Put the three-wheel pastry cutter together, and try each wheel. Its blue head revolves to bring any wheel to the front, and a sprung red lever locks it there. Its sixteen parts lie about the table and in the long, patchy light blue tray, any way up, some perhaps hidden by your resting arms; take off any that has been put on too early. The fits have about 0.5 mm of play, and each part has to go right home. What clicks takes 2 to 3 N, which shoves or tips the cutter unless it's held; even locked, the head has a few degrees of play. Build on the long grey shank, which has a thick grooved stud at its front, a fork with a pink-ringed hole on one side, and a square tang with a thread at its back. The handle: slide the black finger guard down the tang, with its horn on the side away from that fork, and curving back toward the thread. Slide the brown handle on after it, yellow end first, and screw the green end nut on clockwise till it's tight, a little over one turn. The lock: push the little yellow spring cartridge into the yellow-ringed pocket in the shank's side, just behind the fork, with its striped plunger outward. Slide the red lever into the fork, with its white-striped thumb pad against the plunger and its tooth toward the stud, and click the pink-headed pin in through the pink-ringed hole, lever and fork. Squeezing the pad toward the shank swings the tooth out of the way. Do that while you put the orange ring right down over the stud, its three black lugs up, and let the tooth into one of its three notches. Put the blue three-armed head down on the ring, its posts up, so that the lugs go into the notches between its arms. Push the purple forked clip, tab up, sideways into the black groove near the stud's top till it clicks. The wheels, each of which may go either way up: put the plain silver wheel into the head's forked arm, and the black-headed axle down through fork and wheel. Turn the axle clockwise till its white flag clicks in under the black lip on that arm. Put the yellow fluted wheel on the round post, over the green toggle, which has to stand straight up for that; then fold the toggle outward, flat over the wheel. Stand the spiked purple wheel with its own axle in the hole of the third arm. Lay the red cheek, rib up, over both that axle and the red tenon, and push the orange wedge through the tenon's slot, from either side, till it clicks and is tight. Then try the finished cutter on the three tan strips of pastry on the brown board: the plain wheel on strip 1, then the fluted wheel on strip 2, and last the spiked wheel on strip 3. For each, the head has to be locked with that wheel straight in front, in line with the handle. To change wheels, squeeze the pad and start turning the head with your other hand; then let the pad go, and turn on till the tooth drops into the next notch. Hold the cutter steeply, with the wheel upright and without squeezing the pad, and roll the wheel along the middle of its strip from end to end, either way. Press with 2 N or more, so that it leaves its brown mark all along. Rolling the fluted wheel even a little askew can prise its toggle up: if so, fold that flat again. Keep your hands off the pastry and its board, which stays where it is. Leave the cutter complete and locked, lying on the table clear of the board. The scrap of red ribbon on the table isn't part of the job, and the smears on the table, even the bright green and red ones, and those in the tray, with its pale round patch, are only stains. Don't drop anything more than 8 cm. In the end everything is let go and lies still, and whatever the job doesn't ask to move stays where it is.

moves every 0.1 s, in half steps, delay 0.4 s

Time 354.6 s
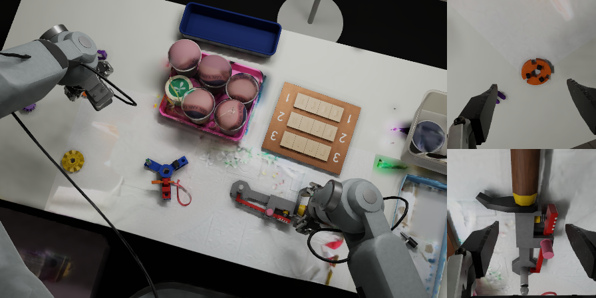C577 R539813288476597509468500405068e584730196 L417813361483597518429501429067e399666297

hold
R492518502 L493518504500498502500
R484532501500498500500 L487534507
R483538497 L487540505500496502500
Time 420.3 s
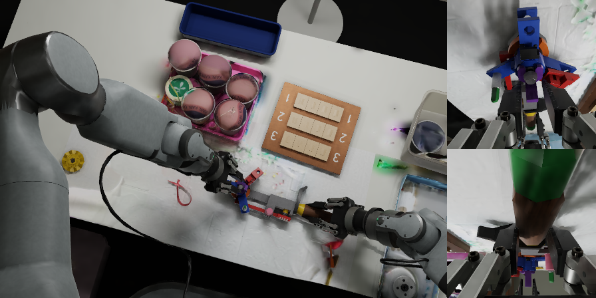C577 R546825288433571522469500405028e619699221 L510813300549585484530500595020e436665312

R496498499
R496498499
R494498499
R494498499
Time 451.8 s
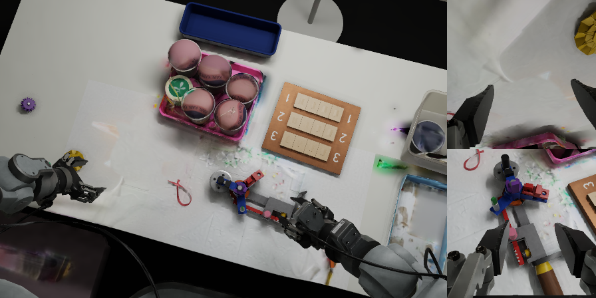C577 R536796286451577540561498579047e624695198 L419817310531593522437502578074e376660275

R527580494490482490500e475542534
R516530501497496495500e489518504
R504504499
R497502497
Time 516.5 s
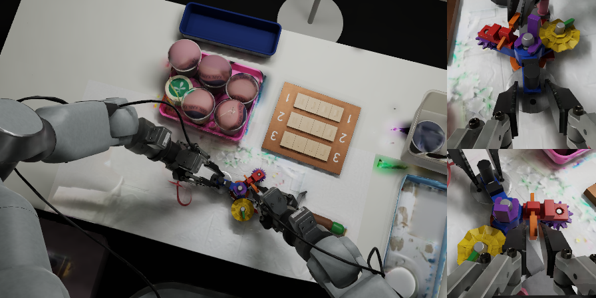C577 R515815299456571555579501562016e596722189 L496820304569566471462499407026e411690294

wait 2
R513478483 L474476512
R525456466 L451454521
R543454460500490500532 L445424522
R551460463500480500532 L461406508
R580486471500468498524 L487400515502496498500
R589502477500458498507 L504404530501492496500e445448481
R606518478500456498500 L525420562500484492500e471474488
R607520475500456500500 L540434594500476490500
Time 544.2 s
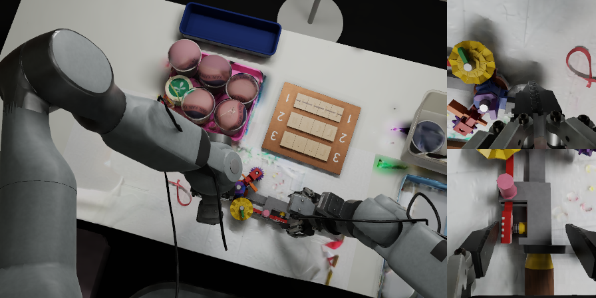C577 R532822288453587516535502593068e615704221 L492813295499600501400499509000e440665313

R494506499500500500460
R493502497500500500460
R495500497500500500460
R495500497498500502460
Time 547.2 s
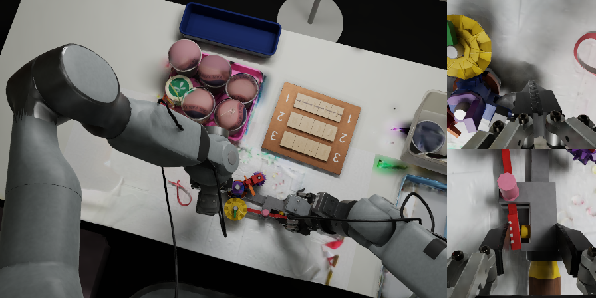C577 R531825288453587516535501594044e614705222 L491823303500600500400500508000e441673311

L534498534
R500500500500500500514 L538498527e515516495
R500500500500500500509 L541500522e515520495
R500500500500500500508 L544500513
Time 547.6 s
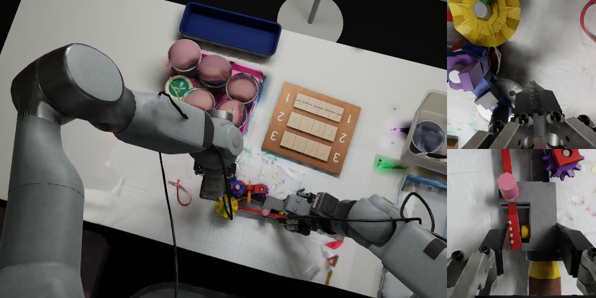C577 R531825288453587516535501594044e614705222 L494823311500600501400499508000e443674311

R501500504 L543498509
R501500504 L529498504
R501500504 L525500501e503518493
R501500504 L522500499e500520492
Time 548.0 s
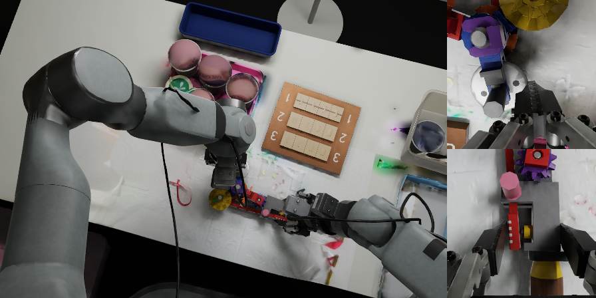C577 R531825288453587516535502594052e614705222 L501823316499600501400499508000e446676310

R501500504 L524500497
L522500497
L522500495
L517498494
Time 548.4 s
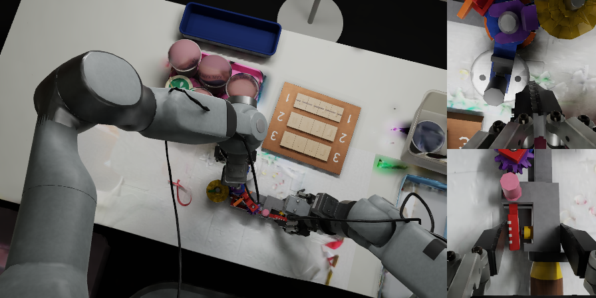C577 R530825288453587516535502594052e614705222 L505823316499600501400499508000e448678310

L517498494e494518493
L519500494e494522491
L517500492
L507500496
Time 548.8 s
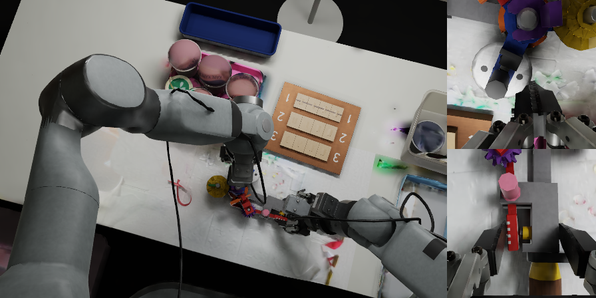C577 R531825288453587516535502594052e614705222 L507823316500600501400499508000e449680309

L504500499
L504500499
L504498499
L506498499
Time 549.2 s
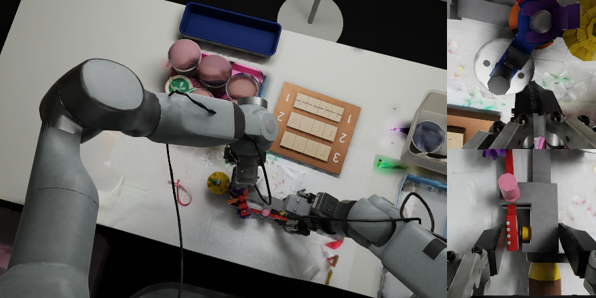C577 R531825288453587516535502594052e614705222 L509823316500600501400500508000e449682308

L505498497
L503498497
L503498497
L504500499
L504500499
L504498499
L506498499
L506498499
L505498497
L503500497
L504500499
L506498499
L506498499
L505498497
L505500497
L505500497
L506498499
L506498499
L506498499
L507498496500498500500
L511498496
L515498495
L515500495
L513500495e494516493
L511500494e492518491
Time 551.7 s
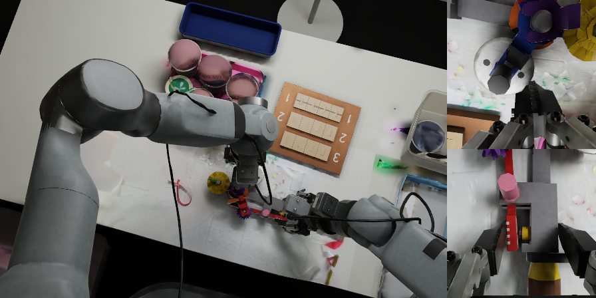C577 R531825288453587516535501594052e614705222 L510823316499600501400499507000e449682308

L509500492
L505500495
L503500497
L503500495
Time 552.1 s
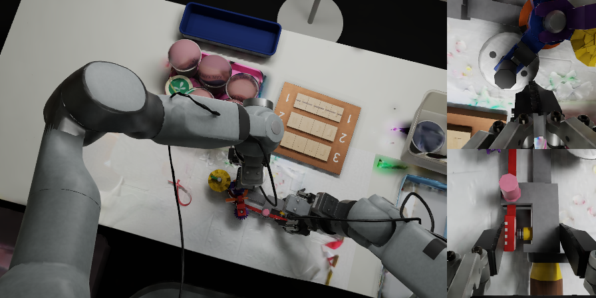C577 R531825288453587516535501594052e614705222 L512823315499600501400499507000e449683308

L503500497
L503500497
L503500495
L501500496
L502500498
L503500497
L503500495
L503500495
L503500497
L502500498
L503500495
L503500495
L503500497
L503500497
L503500495
L503500495
L502500498
L503500497
L503500495
L503500495
L503500497
R500500500500500500508 L493480497
R500500500500500500508 L484458499
R507484496500500500506 L486420501
R517470494 L494392499
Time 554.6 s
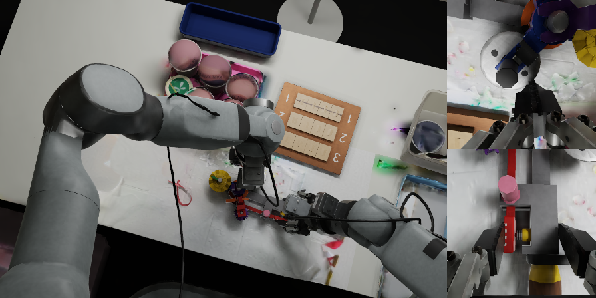C577 R531825288453587516535501594052e614705222 L512823315499600501400499507000e447683308

R527452492500502502489 L500388502498492492536
R529440492501500504489 L499398506497484486536
R552446487506500517492 L490426521495466477529
R573454489511500530500 L494446530493452469511
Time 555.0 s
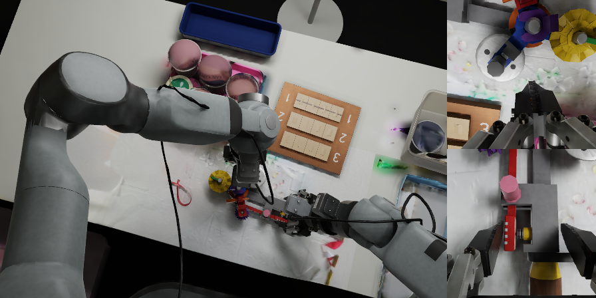C577 R533821287453587516535501594058e617702219 L509807315500600501400500506003e438675310

R596510482508500529500 L485464536489444466500
R592554482508500529500 L489468535484442464500
R558550486503502516500e481532490 L486472538480442465500
R537532490e492516490 L488474539478442464500
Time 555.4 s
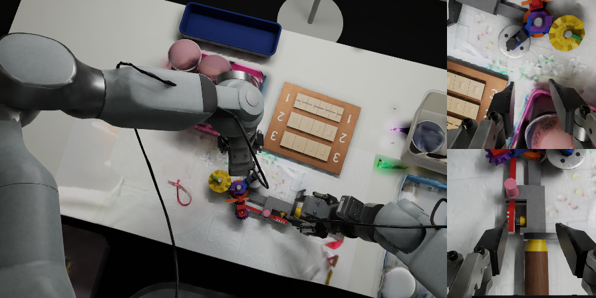C577 R541811286442579520534501594049e621697214 L507794319514599499402514484035e424668308

L484476542474444465500
L480478543471446467500
L481478547467448468500
L481478547462450467500
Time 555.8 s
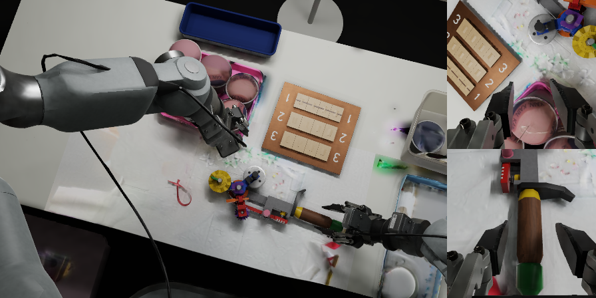C577 R553818284433570523534502594049e622698210 L506788325540591496424532444035e406670300

L480482549460454468500
L475488548458456468500
L475492548455458469500
L475496546452460467500e515538495
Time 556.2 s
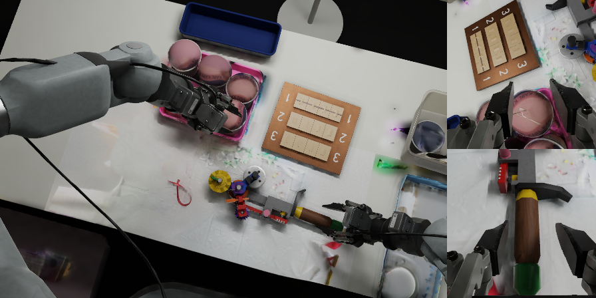C577 R553818284433570523534502594049e622698210 L504782332563577494458528414035e397674293

L484502532474478481500
L488512511493494497500
hold
L504500499
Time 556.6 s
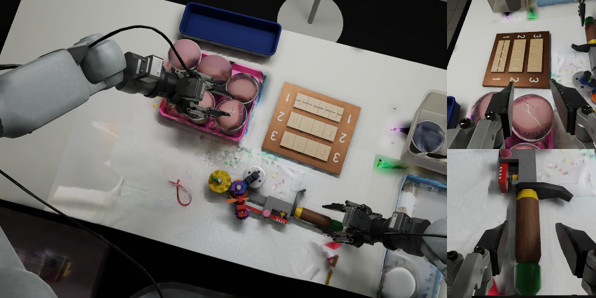C577 R553818284433570523534502594049e622698210 L500779341583555493491501400035e396679290

hold
hold
hold
hold
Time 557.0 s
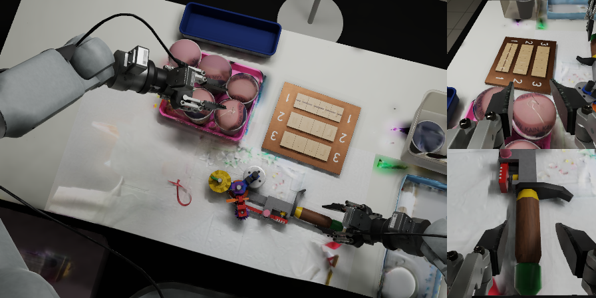C577 R553818284433570523534502594049e621699210 L499780341583555493493499400035e397681290

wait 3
R486512503
R474522503
R470524504
R484518499
R490516500
R490516502
R488516501
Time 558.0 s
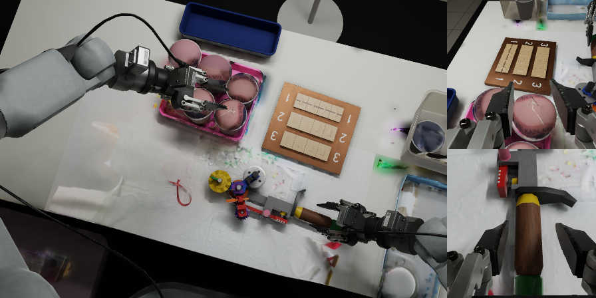C577 R549820285432570523534502594049e619701211 L500780341584555493493499400035e397681290

R492514502
R494514501
R494510501
R494508499
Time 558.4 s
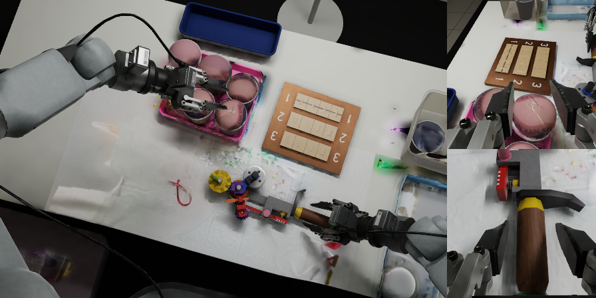C577 R546823286432570523534502594049e617703213 L500780341584555493493499400035e397681290

R494508499
R496506499500500498460
R500504498500500498460
R500500498500498500462
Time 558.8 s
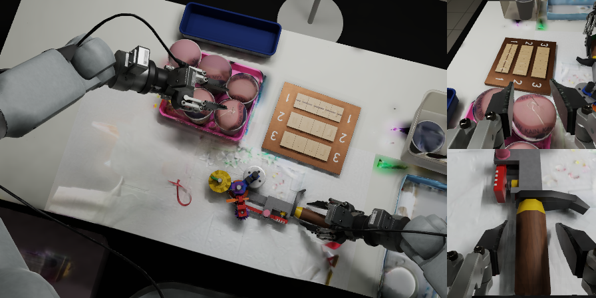C577 R545825286433570523534502594049e616705214 L500780341584555493493499400035e397681290

R500500498500498500473
R500500498500498500473
R500500498500500500473
hold
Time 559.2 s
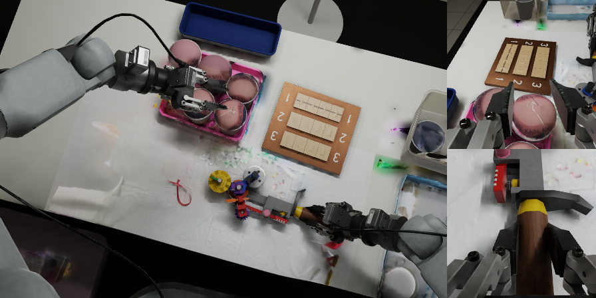C577 R544826286433571523535502594028e616705214 L500780341584555493493499400035e397681290

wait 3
R500466500
R500432500500498500490
R494408520502488489490
R484402540502480479490
R478394562503466465490
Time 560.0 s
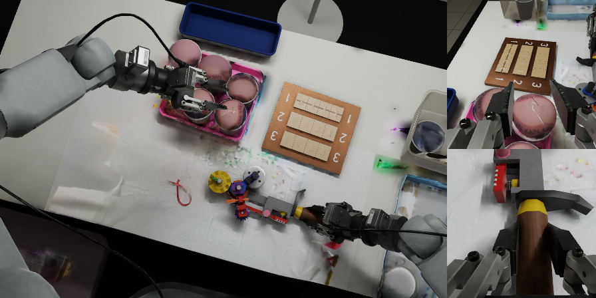C577 R545825285434572522535503594028e617703214 L500780341584555493493499400035e397681290

R480398570500456451490
R479398586502452451490e481474612
R478400589503450454490e465474626
R490408588505450454490
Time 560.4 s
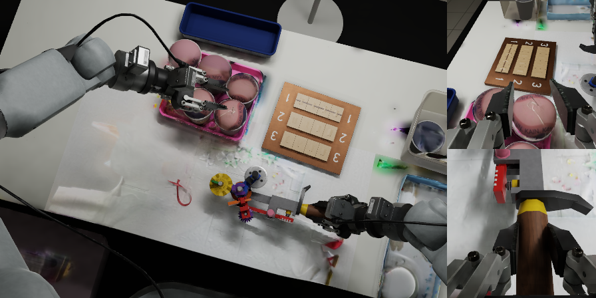C577 R547810288446583511523501597028e622695218 L500780341584555493493499400035e397681290

R497408593509448455490
R500410596512446459490
R504414597516444460490
R502418598521444463490
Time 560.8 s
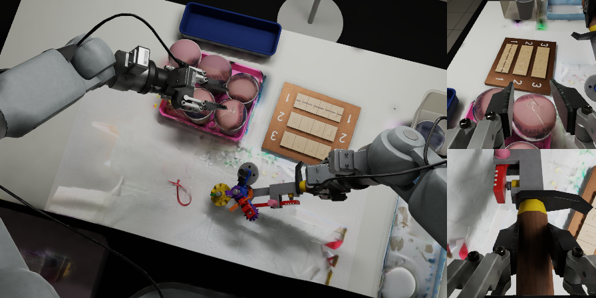C577 R545793302477597497488501599028e617688240 L500780341584555493493499400035e397681290

R500420596525446466490
R495426593532448467490
R490430588538446467490e467418548
R482436577542448467490e470420541
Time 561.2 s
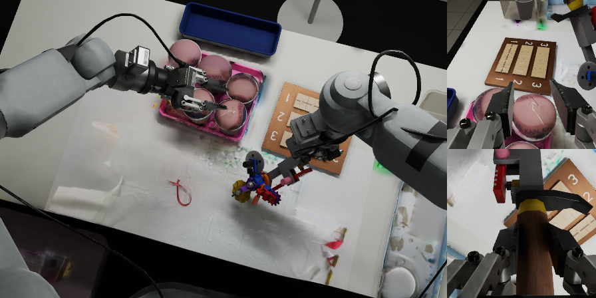C577 R544777320506600504450500587028e607676261 L500780341584555493493499400035e397681290

R486438577546450466490
R482452567542456469490
R482462559541460471490
R487492537527474482490
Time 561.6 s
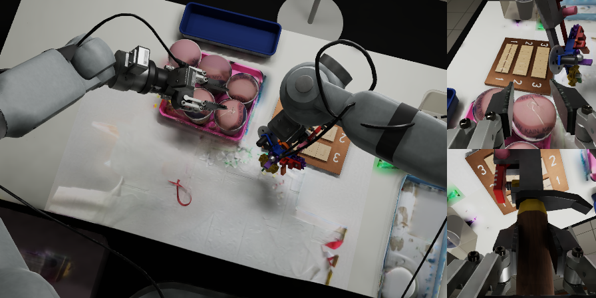C577 R543764338523591534422496562028e600664271 L500780341584555493493499400035e397681290

R495518515512488491490
R500516508503496497490
R499504506
R500494508
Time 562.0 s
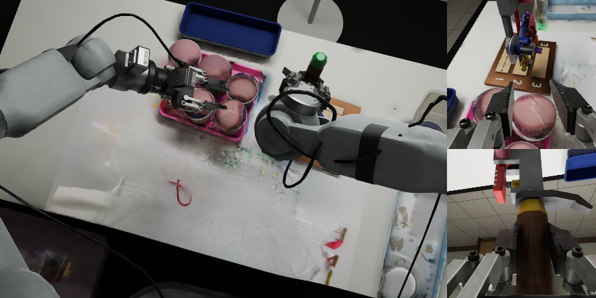C577 R540758349525574563408498539028e595658276 L500780341584555493493499400035e397681290

R500492508
R500492508
R500492508
R499494506
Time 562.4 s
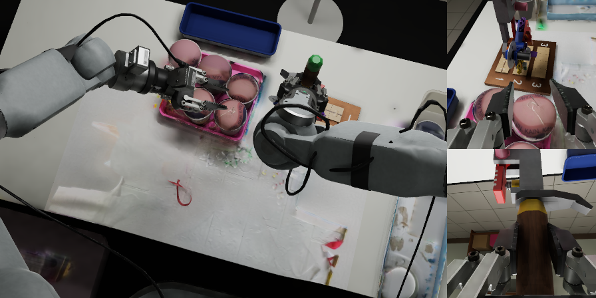C577 R539760349525573564407499537028e594658276 L500780341584555493493499400035e397681290

R501494506
R501496504
R501496504
hold
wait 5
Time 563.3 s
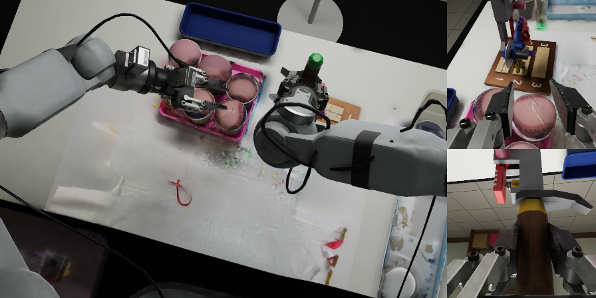C577 R540760349525572564407499537028e594658276 L500780341584555493493499400035e397681290

R498508500500496500490
R496514501498494502490
R500520498498494500490
R503522495
R501522496
R499520496e505520495
R499516496e505522493
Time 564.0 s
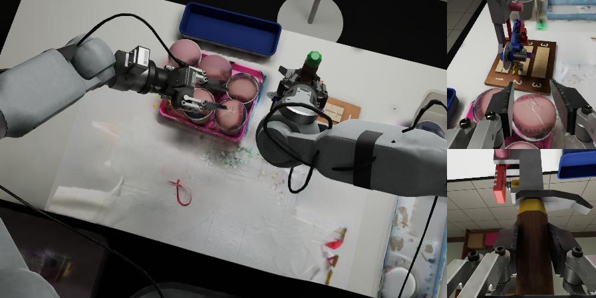C577 R539761350522572565406498534028e594659276 L500780341584555493493499400035e397681290

R501512494
R501508496
R501506494
R501506494
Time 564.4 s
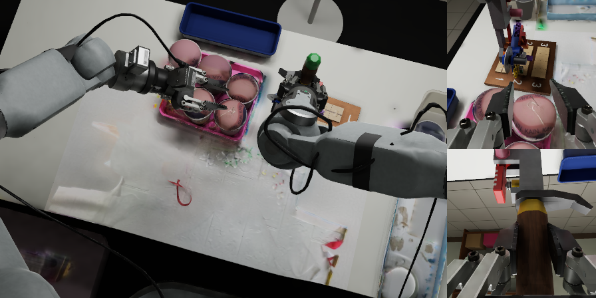C577 R539764350522572566406498533028e595661275 L500780341584555493493499400035e397681290

R501506494
R501506494
R501506494
R501506494
R501506494
R499506494
R499506494
R499504496
R499504496
R499504496
R499504496
R499504496
R512502491
R524502487
R531502483
R534502485
R536502484
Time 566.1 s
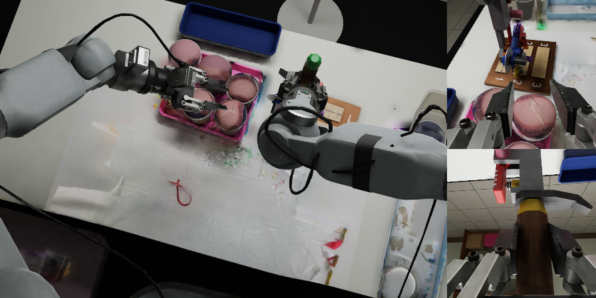C577 R540764350522572566406498533028e596662274 L500780341584555493493499400035e397681290

R536502484
R534500485
R537502484
R532500485e531500475
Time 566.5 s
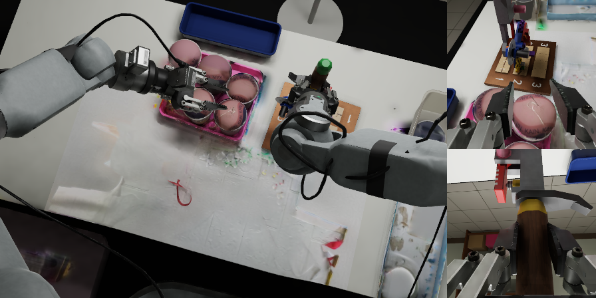C577 R546764348522572565406498534028e600661271 L500780341584555493493499400035e397681290

R534500485e531500473
R532502485
R530502486
R536502484
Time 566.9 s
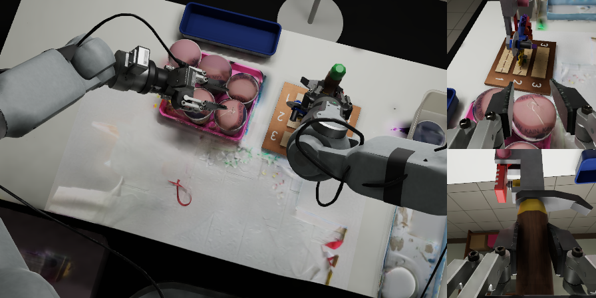C577 R553764345522572565406498533028e606660267 L500780341584555493493499400035e397681290

R536502484
R522502489
R519502492
R520502490
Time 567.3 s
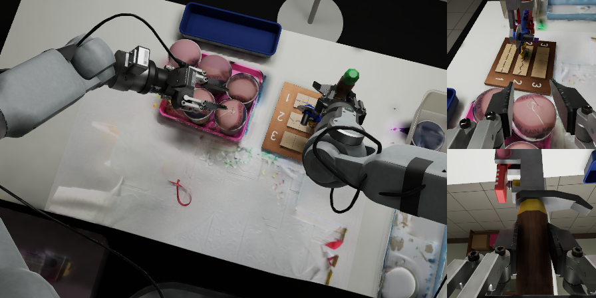C577 R558764343522572566406498534028e610659264 L500780341584555493493499400035e397681290

R522500489
R517500492
R511500496
R513500495
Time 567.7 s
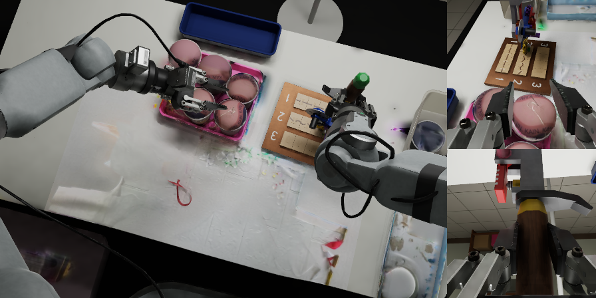C577 R562764341521572566406498533028e613658261 L500780341584555493493499400035e397681290

R517502492
R519502492
R513502493
R509502496
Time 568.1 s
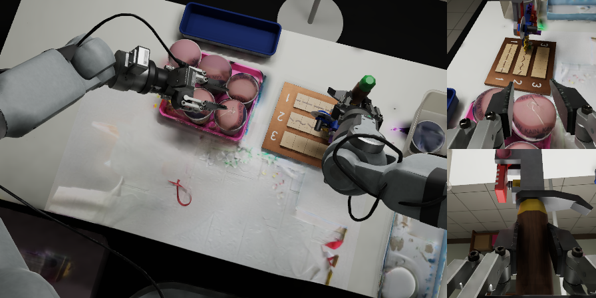C577 R565764340522573565406498534028e615658259 L500780341584555493493499400035e397681290

R505502497
R506502499
R506502499
R500500500
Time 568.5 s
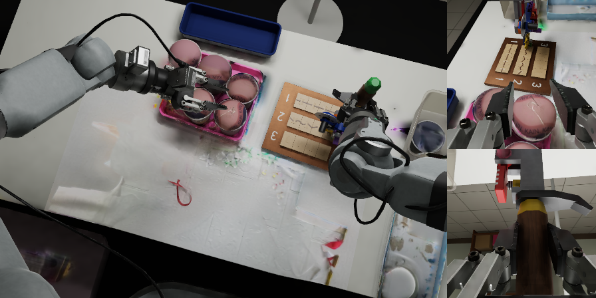C577 R567764339522572566406498534028e616657257 L500780341584555493493499400035e397681290

hold
hold
hold
hold
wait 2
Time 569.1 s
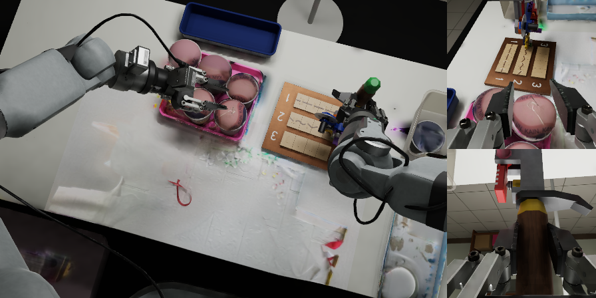C577 R566764339522572565406498533028e616657257 L500780341584555493493499400035e397681290

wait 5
R502500500
R506500499
R504484499
R502470498
R489450498502502512490
R486438501506506519490
R479462486504516540490
